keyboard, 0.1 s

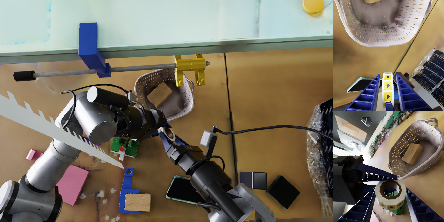R 4 765 114, -54 37 75, 60 80 4, 58. L -5 776 132, 58 82 7, 70 -54 47, 34. Camera 924, 0 97 24, 100 0 0

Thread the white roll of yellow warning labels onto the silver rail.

R> x41 L> a4 r7 s1
